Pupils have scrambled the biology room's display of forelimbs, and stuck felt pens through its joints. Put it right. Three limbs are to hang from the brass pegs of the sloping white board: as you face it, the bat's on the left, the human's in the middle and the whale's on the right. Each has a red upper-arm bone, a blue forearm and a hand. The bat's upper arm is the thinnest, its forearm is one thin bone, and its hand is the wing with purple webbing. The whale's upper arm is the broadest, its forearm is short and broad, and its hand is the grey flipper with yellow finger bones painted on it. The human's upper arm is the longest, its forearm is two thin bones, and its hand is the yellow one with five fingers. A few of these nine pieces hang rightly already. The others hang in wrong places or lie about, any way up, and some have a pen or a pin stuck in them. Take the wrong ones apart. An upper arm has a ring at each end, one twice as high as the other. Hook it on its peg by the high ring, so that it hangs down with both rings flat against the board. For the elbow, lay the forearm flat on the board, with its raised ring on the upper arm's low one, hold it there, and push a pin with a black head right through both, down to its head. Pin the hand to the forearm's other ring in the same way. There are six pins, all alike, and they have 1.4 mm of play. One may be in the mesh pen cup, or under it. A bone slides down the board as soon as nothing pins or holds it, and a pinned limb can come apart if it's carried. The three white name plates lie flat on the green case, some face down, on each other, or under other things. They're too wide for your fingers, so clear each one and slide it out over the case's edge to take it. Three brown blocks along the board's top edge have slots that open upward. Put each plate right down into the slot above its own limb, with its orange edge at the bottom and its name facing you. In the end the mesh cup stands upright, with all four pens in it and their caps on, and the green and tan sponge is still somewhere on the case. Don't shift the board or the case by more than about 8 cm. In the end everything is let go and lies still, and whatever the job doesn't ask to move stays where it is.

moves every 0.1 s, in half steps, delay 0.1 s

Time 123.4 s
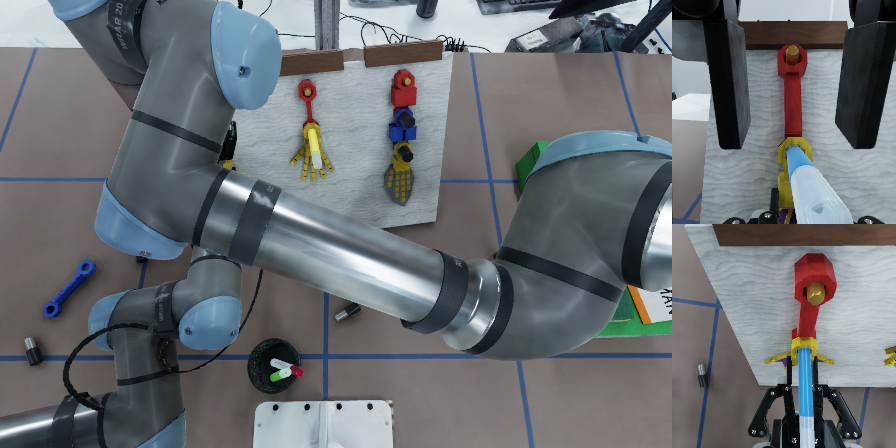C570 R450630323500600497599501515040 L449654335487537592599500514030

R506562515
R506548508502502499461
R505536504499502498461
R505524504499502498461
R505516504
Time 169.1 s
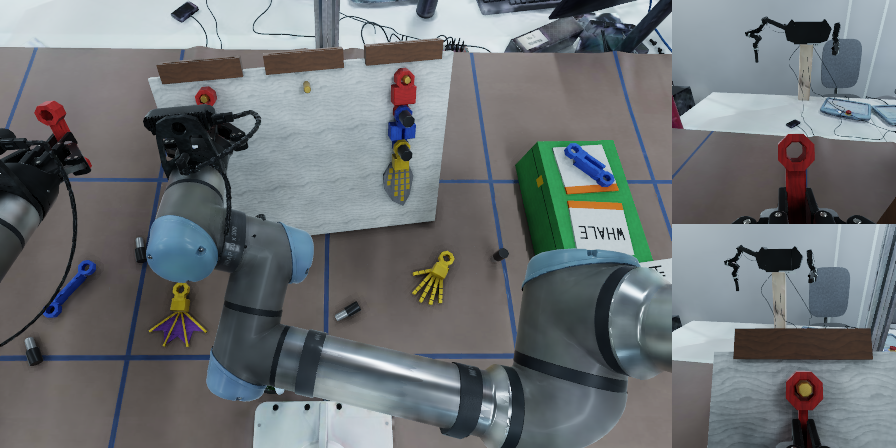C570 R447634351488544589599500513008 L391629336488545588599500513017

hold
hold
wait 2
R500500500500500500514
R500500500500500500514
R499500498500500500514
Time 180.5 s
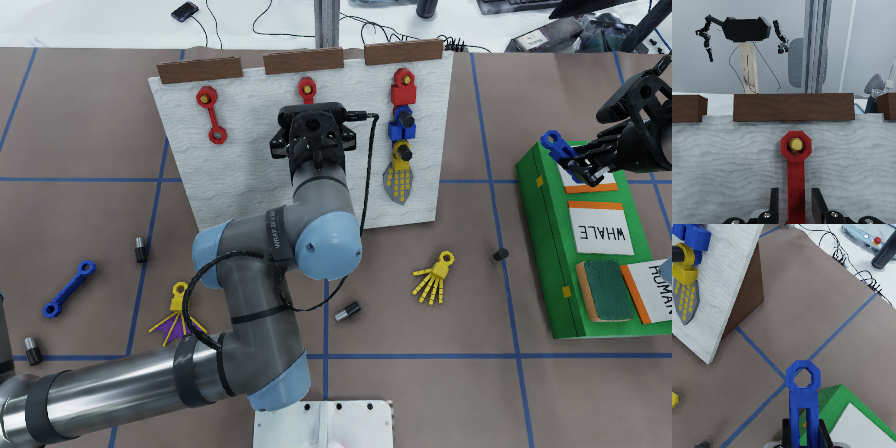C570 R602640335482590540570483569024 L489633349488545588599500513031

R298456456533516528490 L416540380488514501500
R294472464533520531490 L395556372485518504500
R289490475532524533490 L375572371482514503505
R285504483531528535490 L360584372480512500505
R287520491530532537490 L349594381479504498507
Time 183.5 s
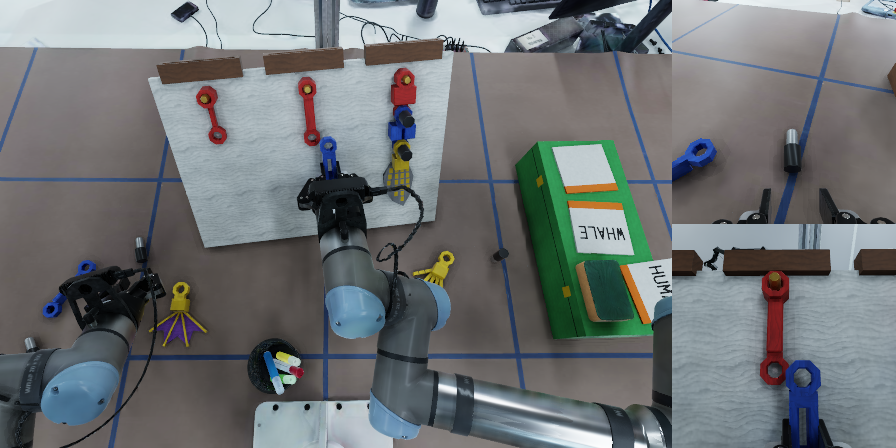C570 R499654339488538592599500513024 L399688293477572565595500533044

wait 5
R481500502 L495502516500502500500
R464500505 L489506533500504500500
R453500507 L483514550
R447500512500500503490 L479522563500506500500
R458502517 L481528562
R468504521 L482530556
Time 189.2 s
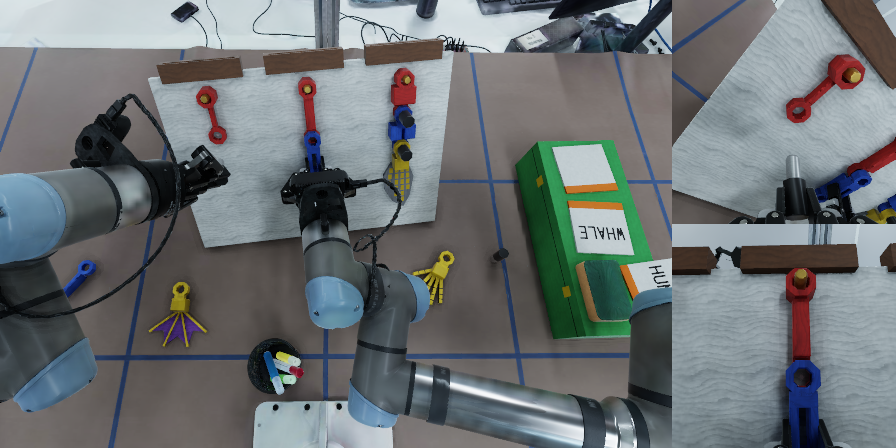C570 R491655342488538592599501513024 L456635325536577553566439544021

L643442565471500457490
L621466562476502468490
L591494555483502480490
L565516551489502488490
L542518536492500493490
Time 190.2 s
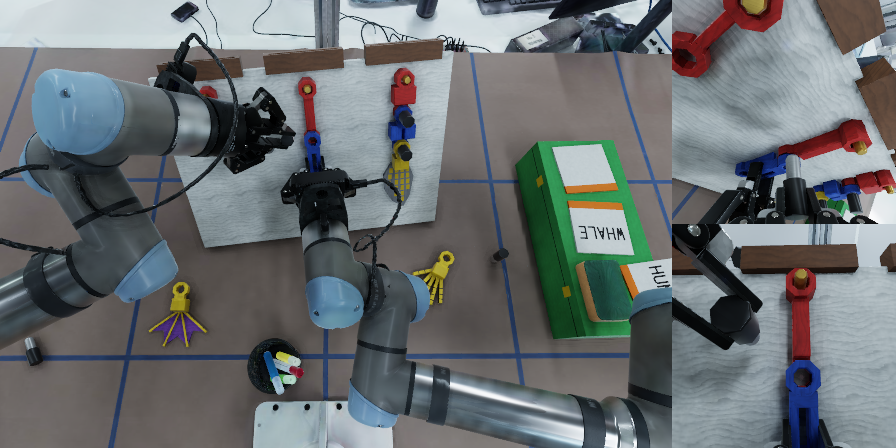C570 R491655342488538592599501513024 L481630338554574540551433554021

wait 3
L512508496502502499490
L524516492
L539526489
L549536486502504499490
L554538485
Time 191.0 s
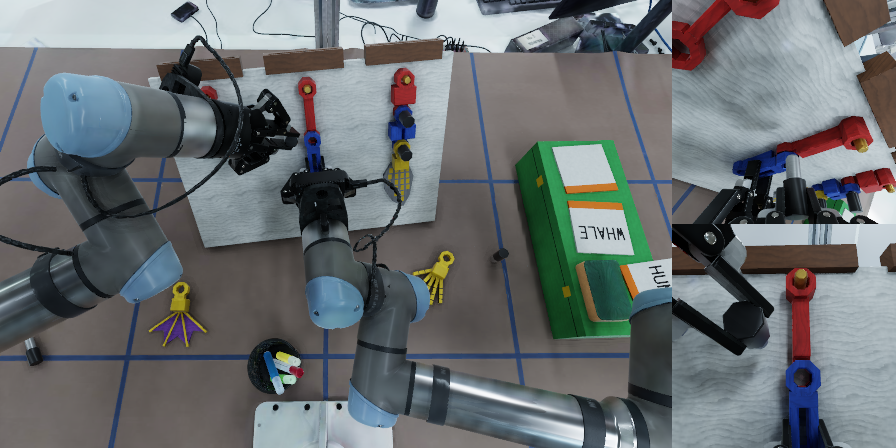C570 R491655342488538592599501513024 L483631338555573540551433554021

L556540485500506497490
L547536490
L536530495
L525522497
L514514499
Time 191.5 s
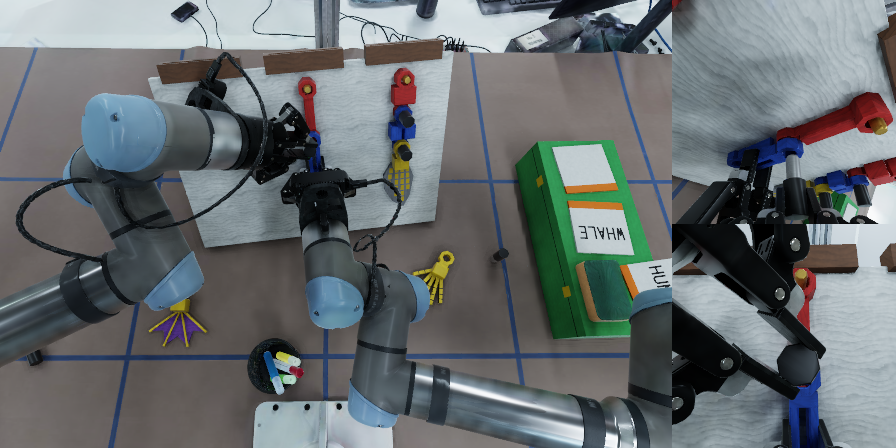C570 R491655342488538592599501513024 L490636336556573539551432553021

L509510498
L506506498
L503506500
L502508503
L500510507
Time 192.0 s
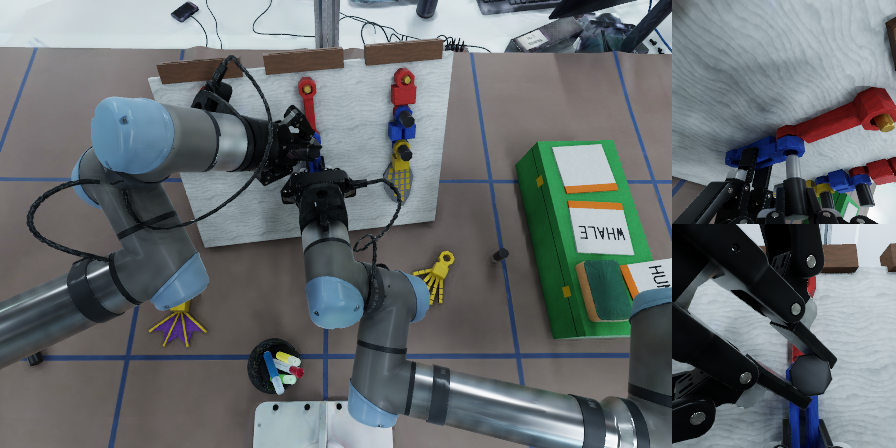C570 R491655342488538592599501513024 L491637336557573539551432553021

L500510510
L498510511
L498510514
L498506511
L499504508
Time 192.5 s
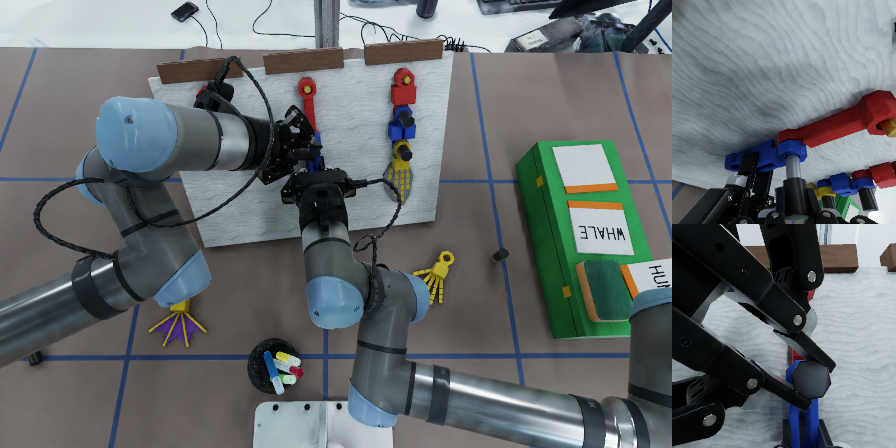C570 R491655342488538592599501513024 L491639338557573539551432553021

L498502504
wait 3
L499504506
L498508511
L499514516
L500516520
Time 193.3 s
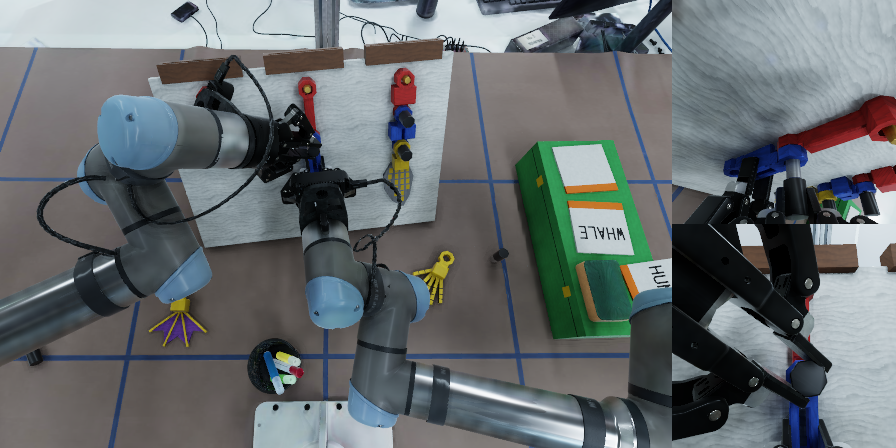C570 R491655342488538592599501513024 L491639339557573539551432553021

L498516521
L498516524
L498512517
L498508511
L499506506
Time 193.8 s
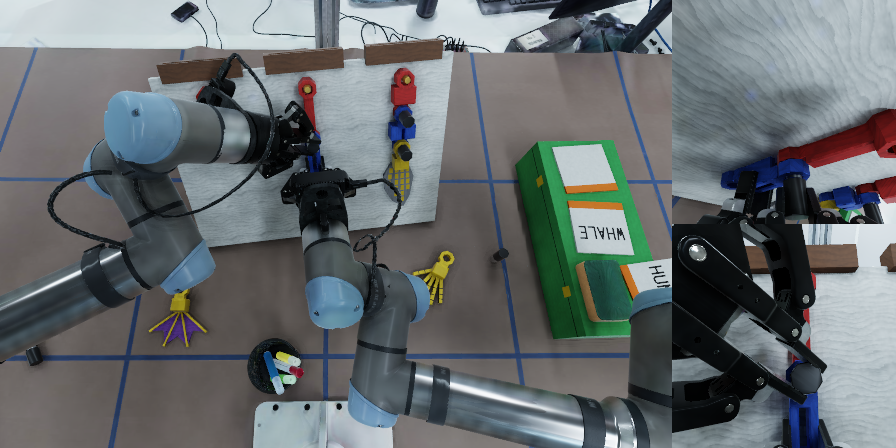C570 R491655342488538592599501513024 L491642342557573539551432553021

L500502503
hold
hold
hold
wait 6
R500500500500500500514 L498502501500498500514
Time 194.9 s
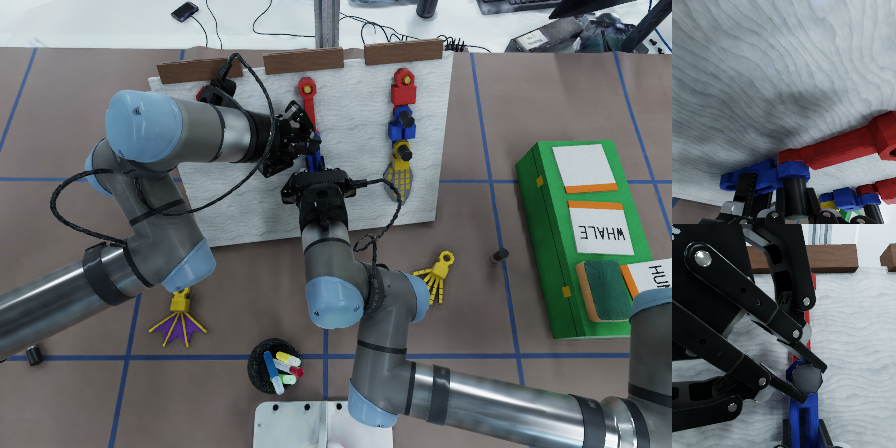C570 R491655342488538592599501513024 L491642342557572538551432552021

R500500500500500500514 L498502501500498500508
R500500500500500500514 L498502501500498500508
R500500500500500500514 L498502501500500500508
R500500500500500500509 L498502501500500500507
hold
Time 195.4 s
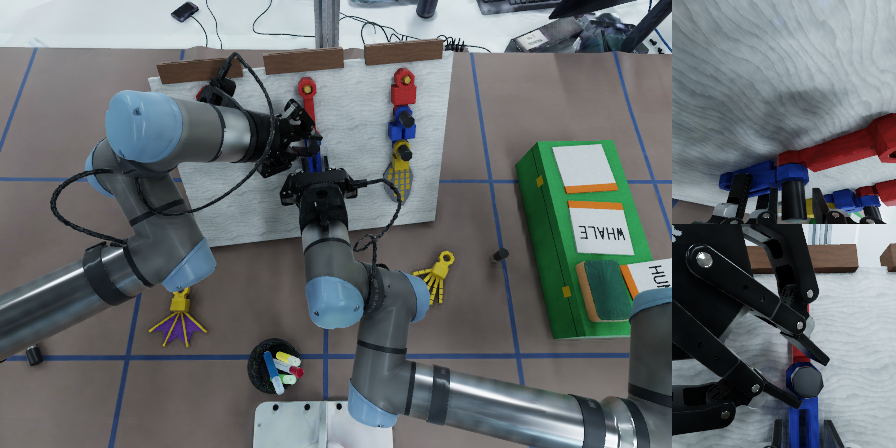C570 R491655342488538592599501513038 L491642343557572539551432553030

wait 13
R504492479 L487484490
R507484460 L473468480
R518482434496500501500 L451462464498496501500
R531484417491498504500 L433462450497492502500
R553500411479498508500 L410486432495484506500
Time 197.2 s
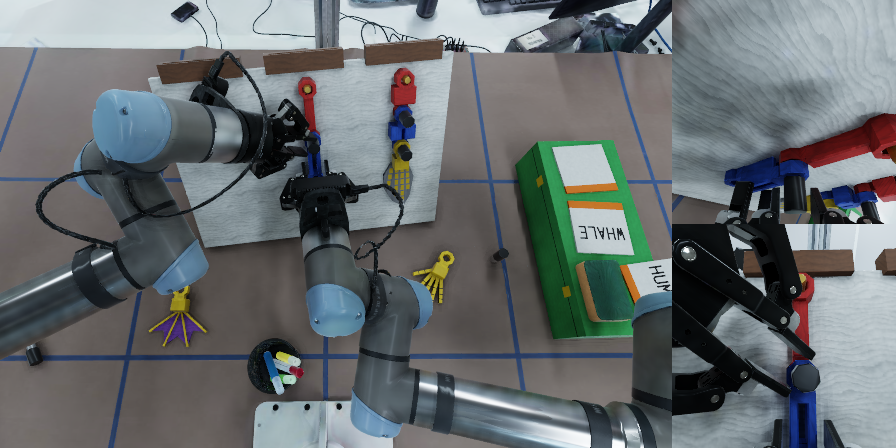C570 R492653338488538592599501513038 L488640341557573539551432553029

R572516409468500514500 L393508420493478510500
R602540402452504516504 L373534400491472514500
R626558394439508518500 L358550386489468516500
R645570387429516518507 L345562376488464521500
R658578380423522517507 L339566370488464524500
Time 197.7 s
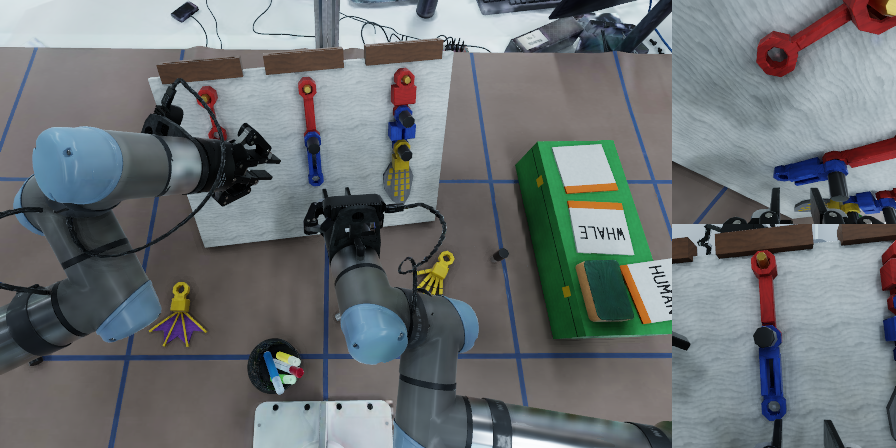C570 R504657324485554583599510511040 L471641328548577542548437561029

R665580380420532512506 L334568367489464528505
R671580378418540511506 L333570365490466530505
R673580377419550505506 L331570366491468532507
R673580377420558500505 L331570366492470536507
R663574384426562495505 L331570366493474538505
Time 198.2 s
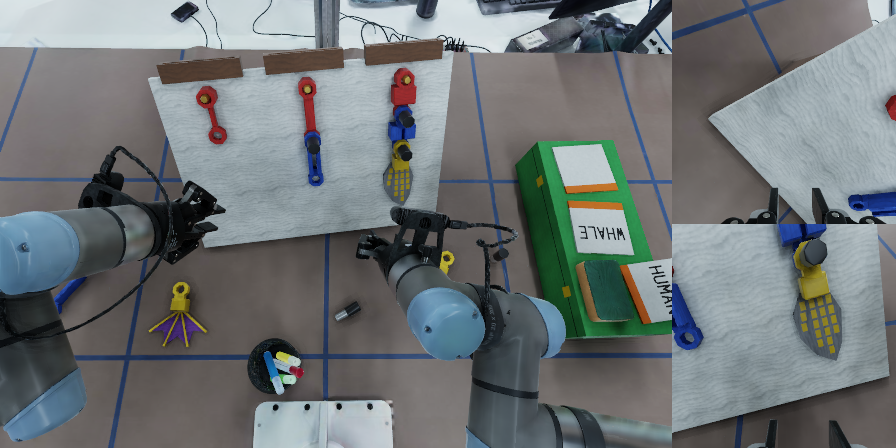C570 R528670306492582556598517489047 L446652309528585545544447573033

R653570391431564491500 L331568366494476542500
R628556410444558489500 L331568366496480545500
R604544425454550489500 L331568366497484547500
R570528450471534491500 L331568366499490548500
R545516469482522496500 L329568368500496550500
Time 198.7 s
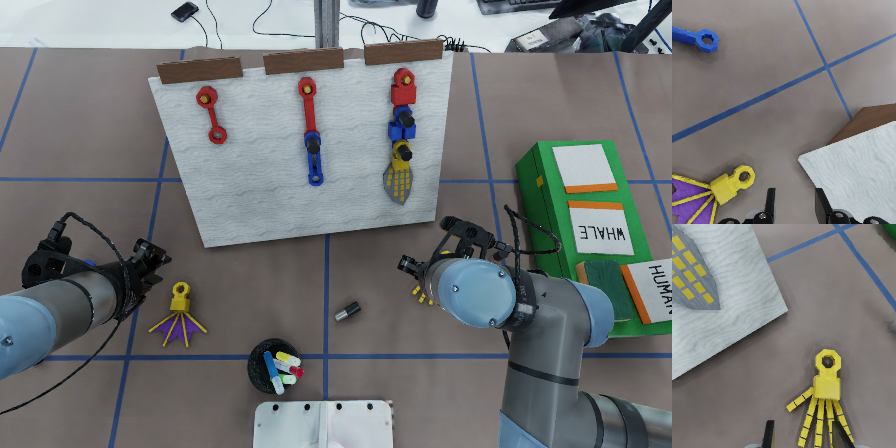C570 R548680291508596526590504456052 L420663289503590544544460580036

R525508484490512497500 L329568368502502553500
R514504492496506498500 L331566369502508556500
R508500497 L331566369503516558506
R504500499 L331566369504524559506
L332566371506534558507
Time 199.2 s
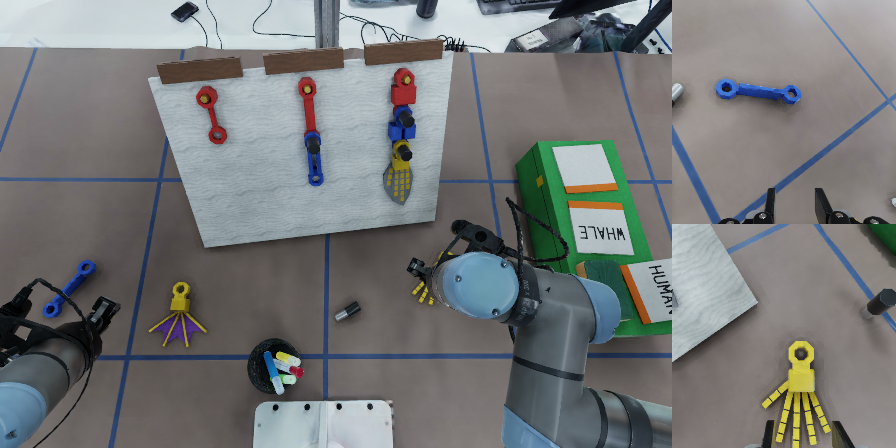C570 R552681288511597519586500450052 L394674269478587544555473579036

L333566370506542558507
L342562378506548555505
L352558388505552551500
L376548407504550542500
L400540425502544533500
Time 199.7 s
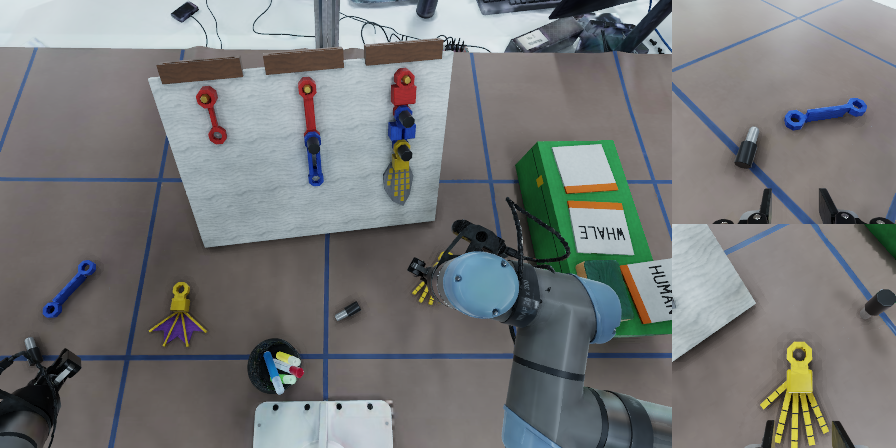C570 R553681288512597519586500449052 L370684250464577553575491565044

L433526450501532522500
L459516468501522514500
L478510484500512507500
L488506491501506504500
L494504495
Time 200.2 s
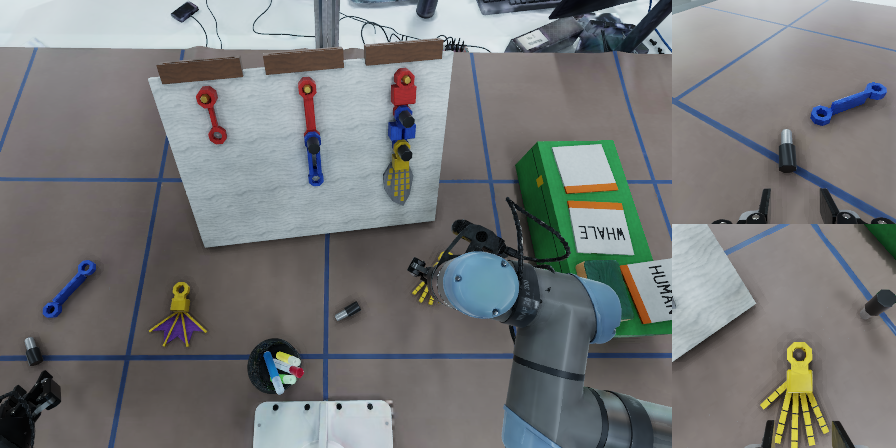C570 R553681288512597519586500450052 L360688242464572559585500552045

L496502498
hold
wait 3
R508512511 L491502514
R515522524 L481504529
R523540535500502500500 L472512546
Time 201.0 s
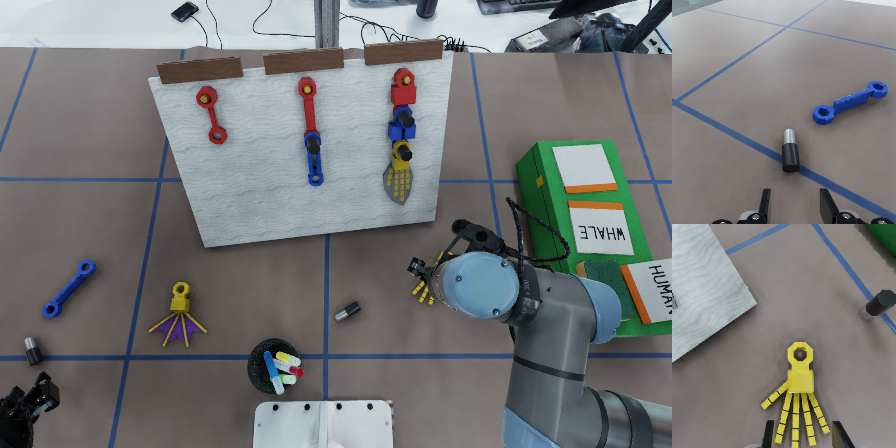C570 R553681288512597520586500450052 L359688242464572560586500551045

R529554543 L465518556500498500500
R529558539 L465524556
R524560532 L468528551
R519556526 L472530543
R514554519 L476532538
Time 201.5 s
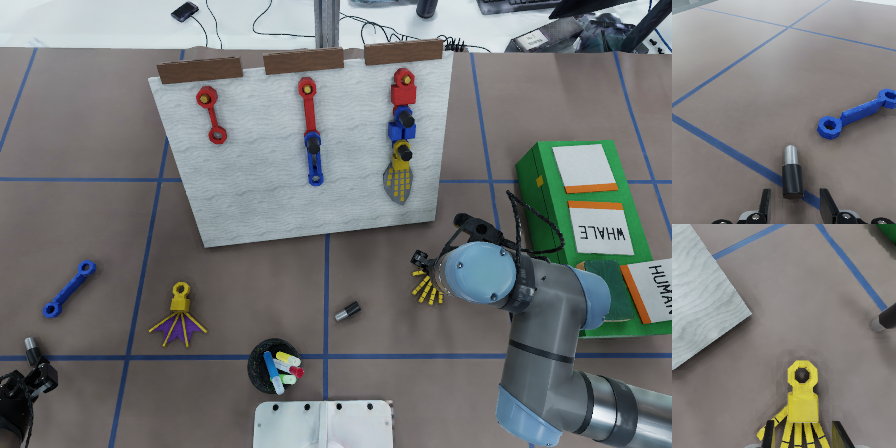C570 R556689294512597520586500449052 L355691249464572560585500552045

R511540512500502500463 L485526526499500498460
R508528507500502500463 L490518517499500498460
R505516504498502501463 L496510511499500498460
R504508502 L499506506
R503504500500500500475 L501502502500500500469
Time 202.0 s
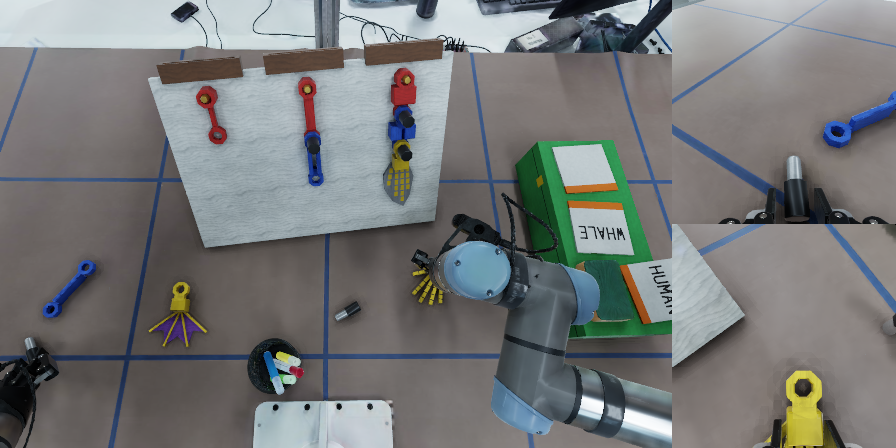C570 R557694296512597519586500449035 L352695253464572559585500552028

R503504500500500500484 L501502502500500500484
R503502500499500498485 L502500499500500500484
R503502500499500498485 L502500499500500500484
hold
R503502500
R503502500
R503502500
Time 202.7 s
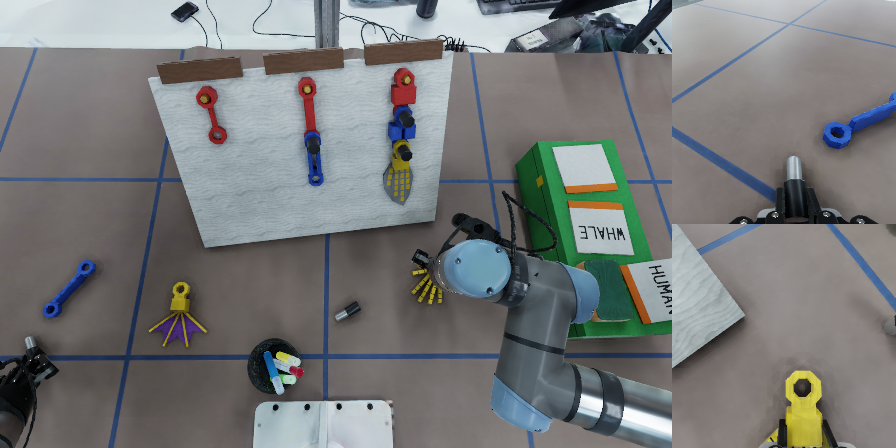C570 R557694296511598519586500449030 L352695254464572559585500552021

R504502499
R504502499
R504502499
hold
R503502500
R503502500
hold
R503502500
R504502499
R504502499
R504502499
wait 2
R503502500
R503502500
R502502499
R503502498
R504502499
R504502499
R503502500
R503502500
R502482499 L502478499
R502462499 L502456499
R495442504504494499490 L511434504499494496490
R485426506508490501490 L517418512500488493490
R466426518518478504490 L538416531498476484490
R450430527529466506490 L554418549498466477490
R418438541544452505490 L583418575495456464490
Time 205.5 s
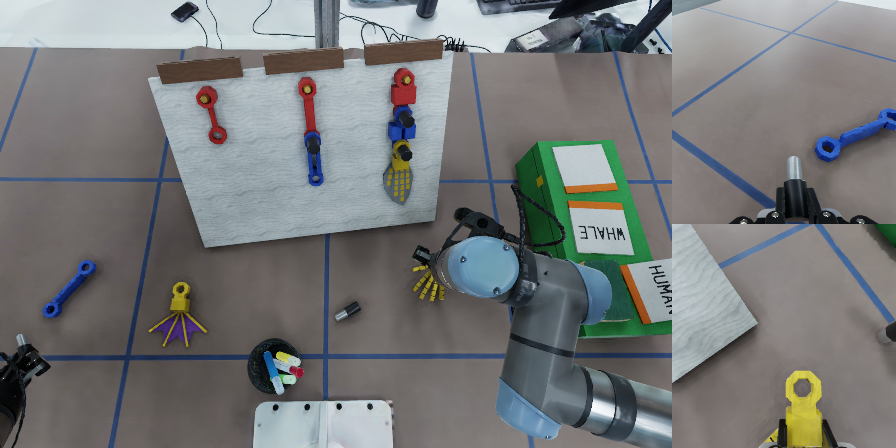C570 R556686297510597523588502452030 L354686255463573557583498556021

R391442551558438504490 L609418596494450452490
R363442564573432501490 L632418614491454442490
R345440573584430500490 L644414627492458436490
R330438579594436492490 L652412634493470433490
R322434582600444488490 L657410638493478433490
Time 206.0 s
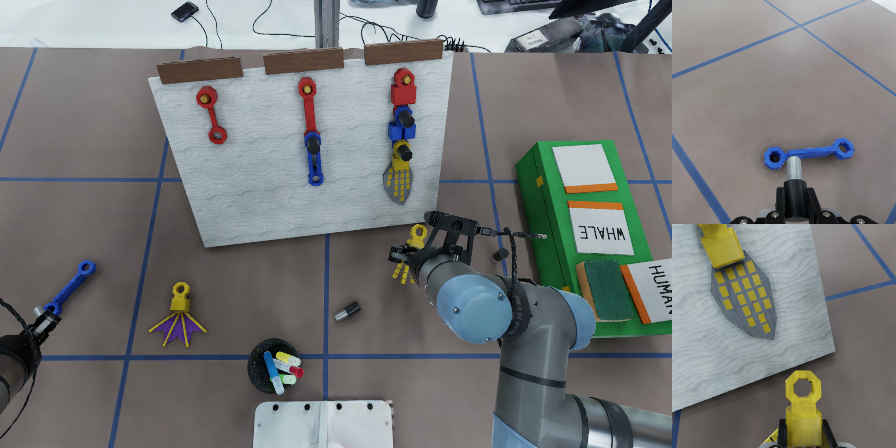C570 R539678306497585553598513484030 L370675269470583546565482574021

R325438580600458483490 L658408639494492435490
R331440578597470480490 L658406639497500435490
R352456573578484482490 L657406640499512438490
R370472569562492483490 L655408639500518440490
R397488562542498489490 L655408639503528443490
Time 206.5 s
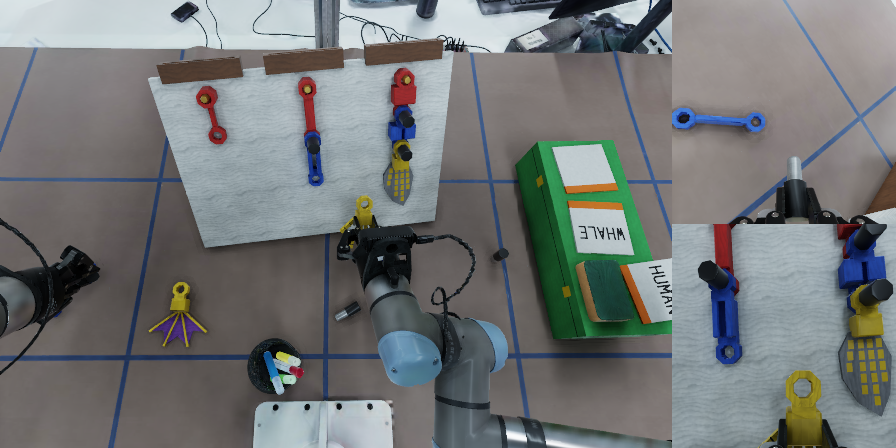C570 R514670319487551585599506512030 L393662290498591542551465578021

R415502556526500491490 L655408639503534448490
R443506540514500495490 L655408639507540452490
R464504529508500497490 L653406638509546456490
R480502517 L644412630511548462490
R490500507 L634418620512548466490
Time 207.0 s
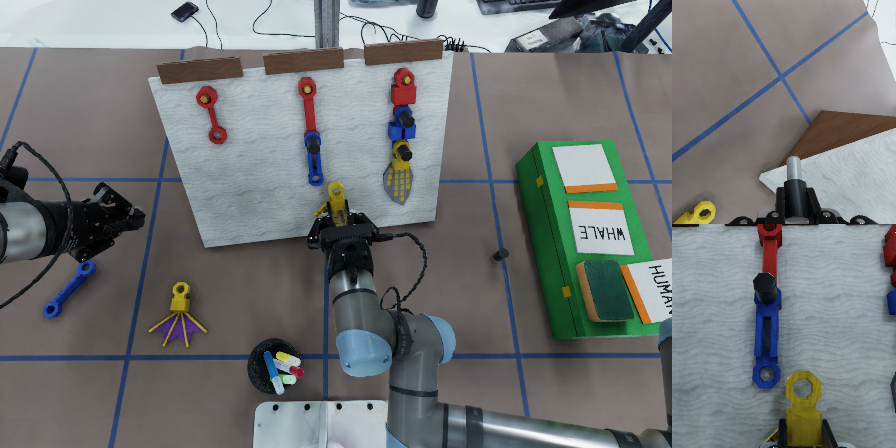C570 R502670326488539591599500513030 L417649311530586542553449568021

R495498504 L610432598511540474490
R497498502 L591444579508534481490
R498496501 L561462552506524488490
L538476531504514492490
L519488516502508496490
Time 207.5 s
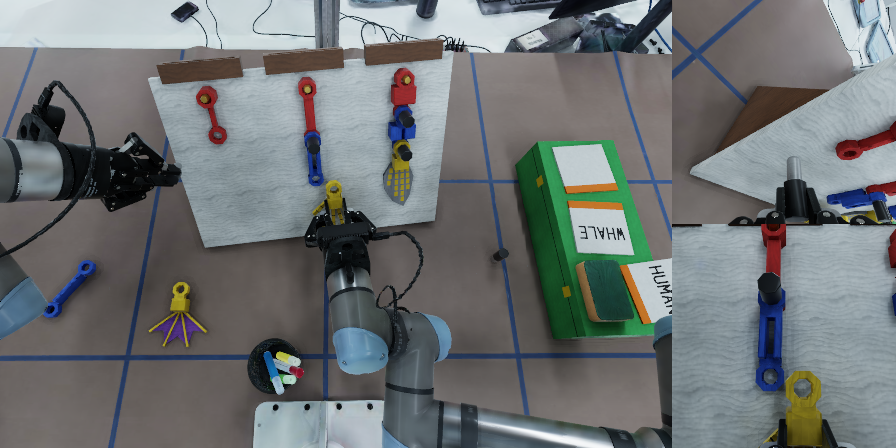C570 R501670327488538592599499513030 L432639326549579538558438554021

L510494507
L504498502
hold
hold
hold
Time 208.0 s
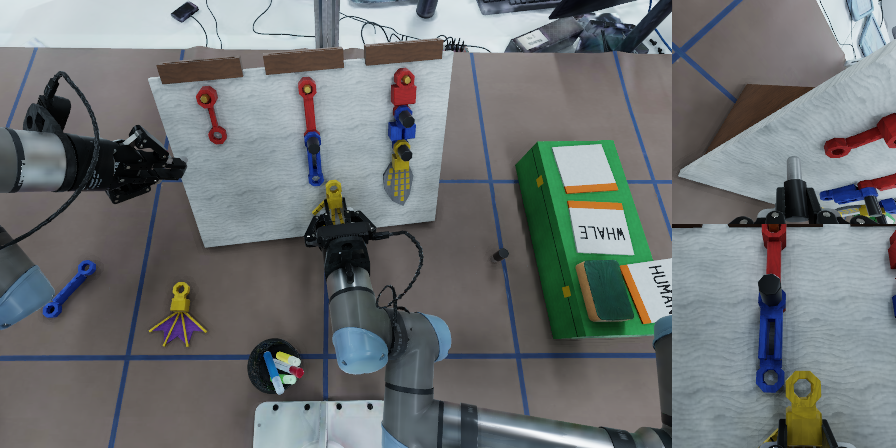C570 R501669327488538592599500513030 L434638327551578537558437551021

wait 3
R482502503 L522500496
R462502506 L544500495
R448504511 L584500490
R439504515 L619502486
R451506521 L656502481
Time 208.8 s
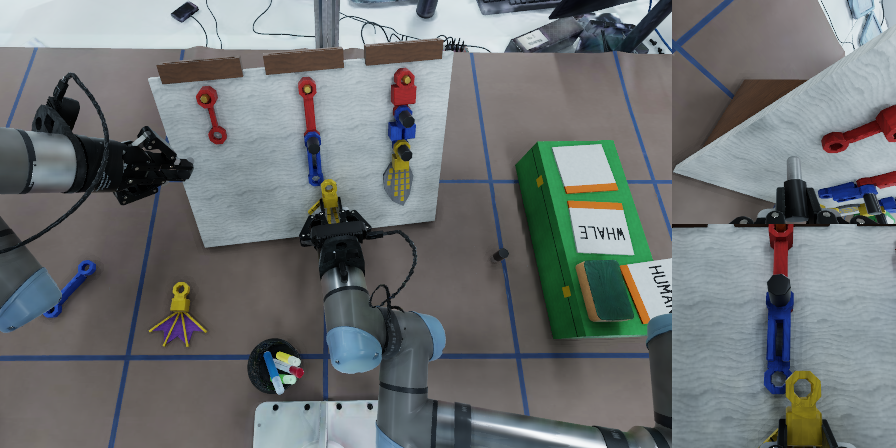C570 R498670327488538592599500513030 L439638327551578537558437552021

R465506523 L681502478
R477504519 L691504478
R488504514 L692506480
R492502509 L667520490
R494500505 L644530503
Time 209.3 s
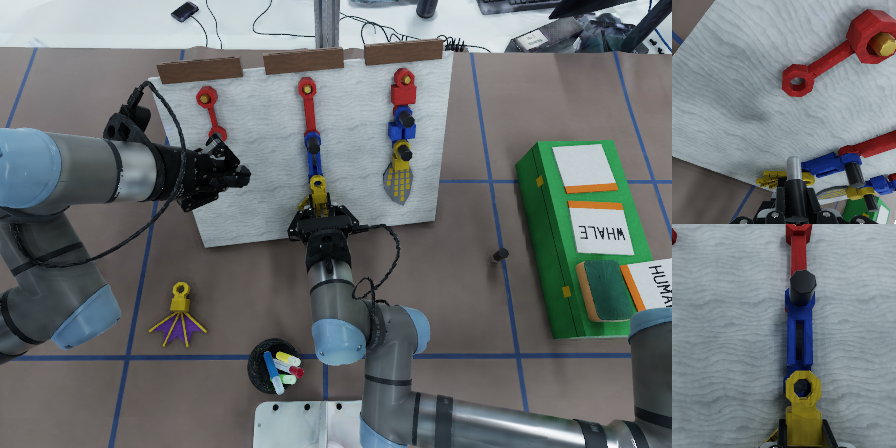C570 R493670330489538592599499513030 L464639324551578537558437552021

R495500504 L608540514
R496500501 L578548524
L548538521
L529528516
L517516510
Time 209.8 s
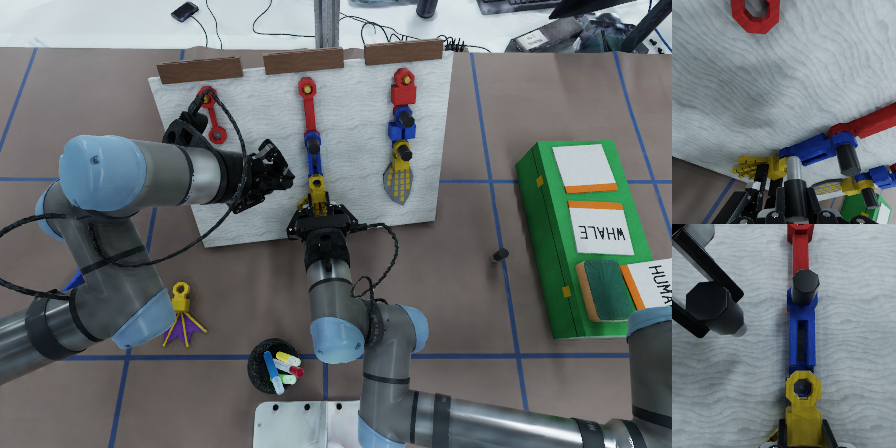C570 R493671331488538592599499513030 L480644326551578537558437552021

L509508506
L505504504
L504502502
hold
hold
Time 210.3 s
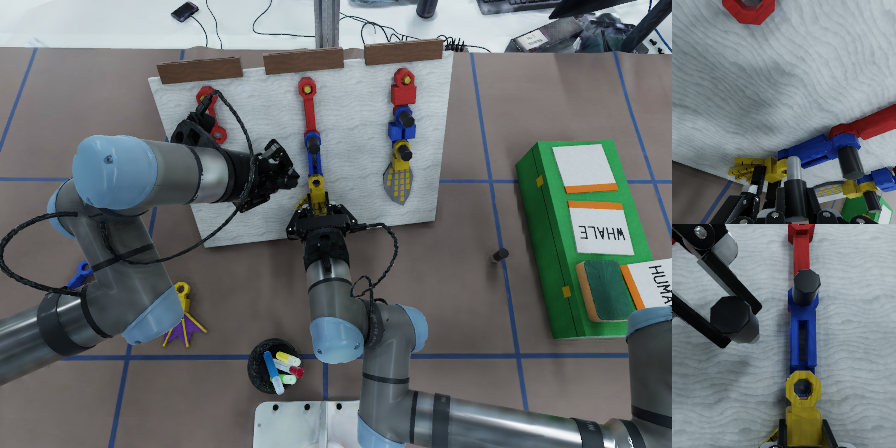C570 R493671331488538592599500513030 L481646327551578537558437552021

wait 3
L511510494
L524520489499502498490
L539532486
L548538481
L553542481496502498490
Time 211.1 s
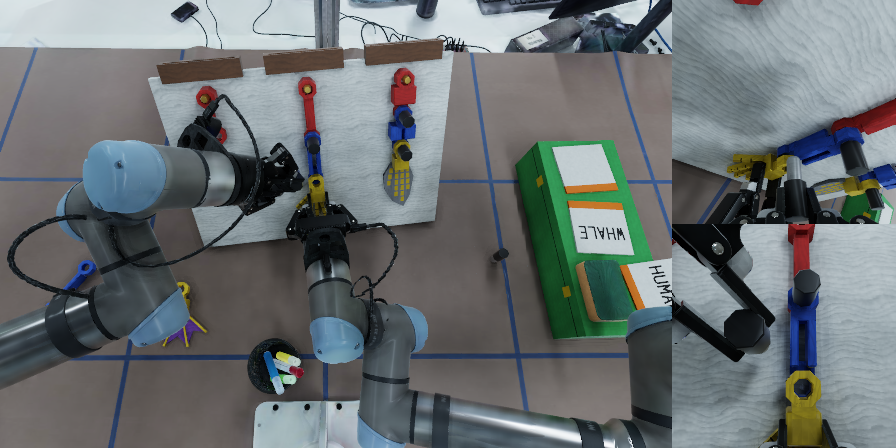C570 R493670331488538592599500513030 L484648326551578537558437551021

L554544479
L546538485
L537534493
L525522497
L514514499
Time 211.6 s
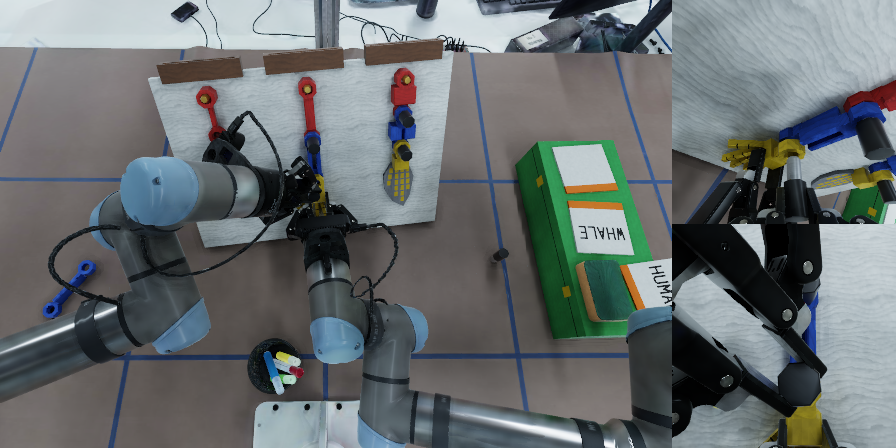C570 R493671331488538592599499513030 L491654324552578535558437552021

L507508500
L503504500
L500504503
L499506506
L499506508
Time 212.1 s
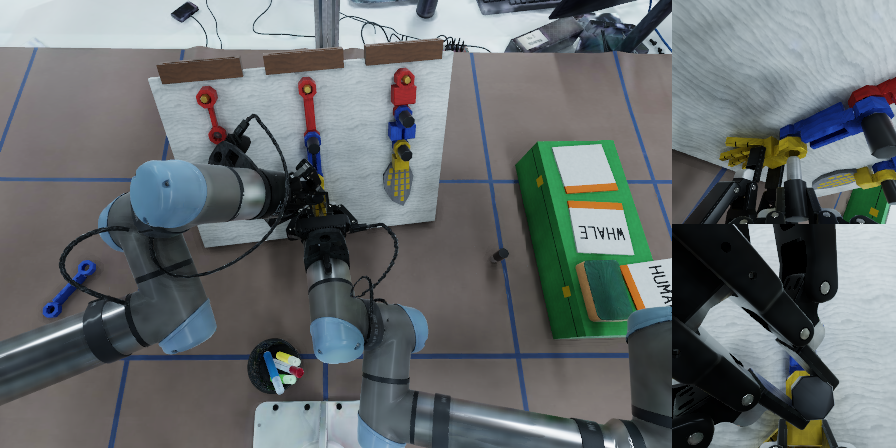C570 R493671331488538592599499513030 L493655324552578535558437552021

L498506511
L498506514
L496506515
L497504512
L497502510
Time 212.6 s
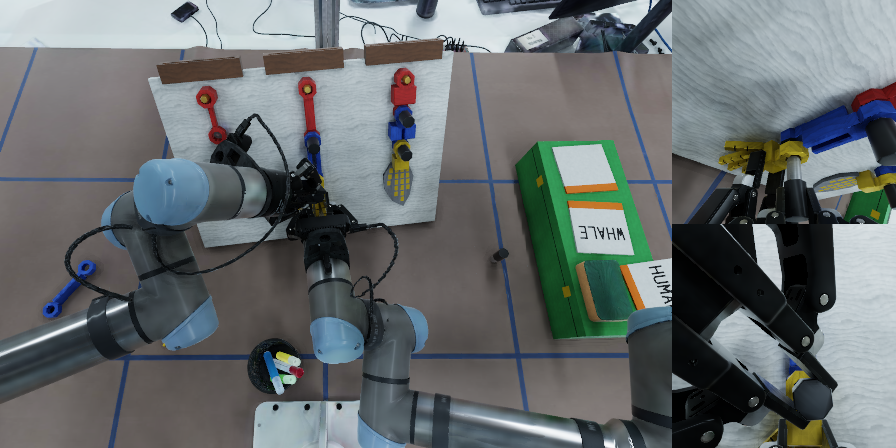C570 R493671331488538592599499513030 L493656325552578535558437552021

L498502507
L496500505
L497500502
hold
hold
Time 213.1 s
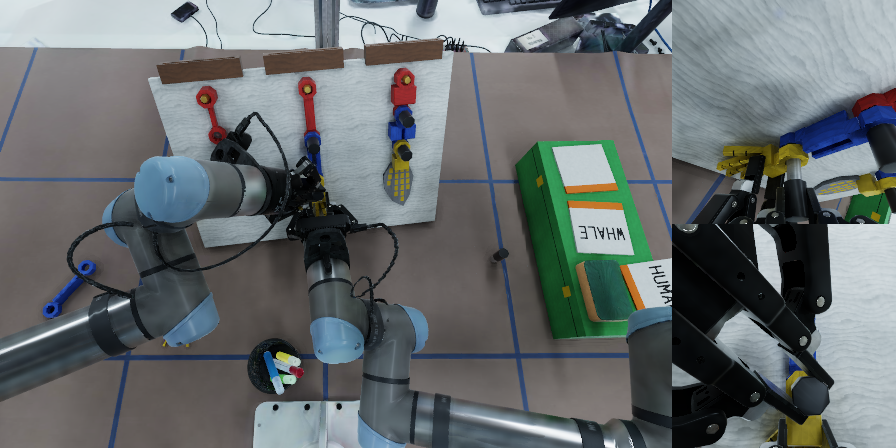C570 R493671331488538592599499513030 L492657326552578535558438552021

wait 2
L498504504
L499508508
L498512514
L497516520
L498518524
L499520526
L500516520
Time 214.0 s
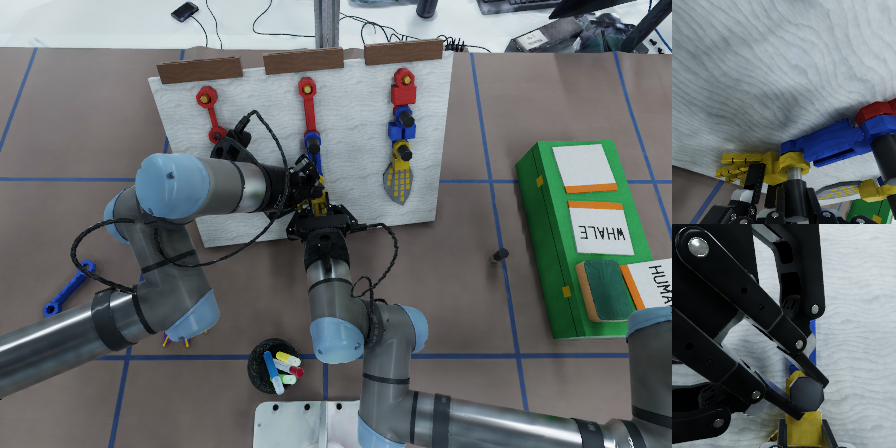C570 R493671331488538592599500513030 L492658328552578535558437552021

L501512514
L500508507
L501504504
hold
hold
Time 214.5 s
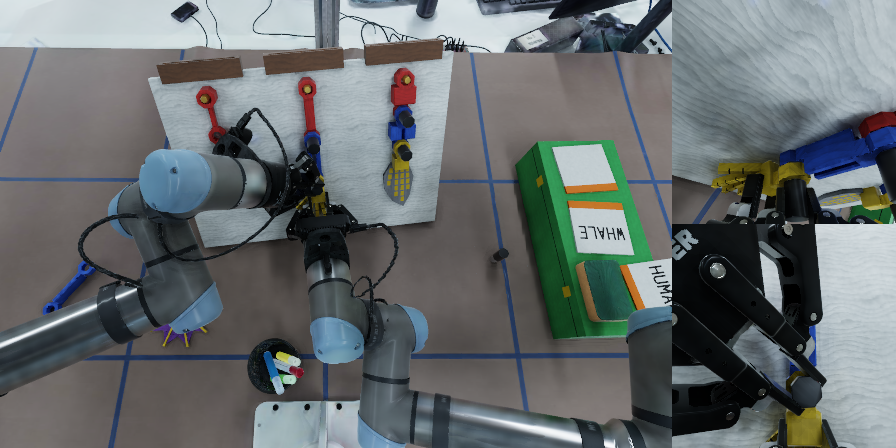C570 R493671331488538592599500513030 L492660330552578535558437552021

hold
hold
hold
R500500500498500501514 L496502501500498500514
R500500500498500501514 L496502501500498500508
R500500500498500501514 L496502501500498500508
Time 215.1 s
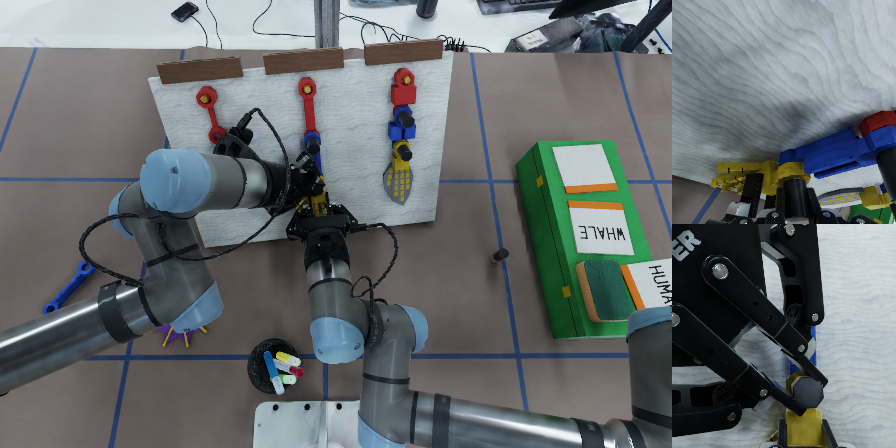C570 R493671331488538592599500513030 L492660330553578535558437552021

R500500500500500500514 L496502501500498500508
R501498502500500500509 L497500500500500500507
hold
hold
hold
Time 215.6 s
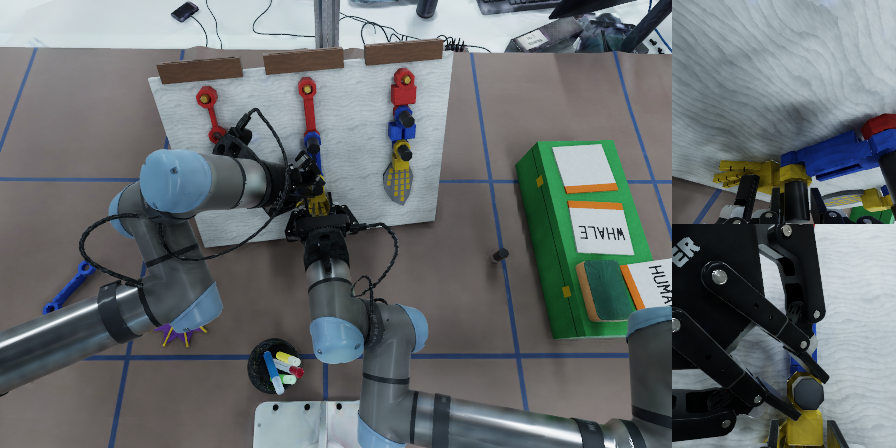C570 R493670330488538592599500513044 L492660330552578535558437552029

hold
hold
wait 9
R502494479 L487484492
R505486459 L475468483
R510482440496494498500 L450460473502504503500
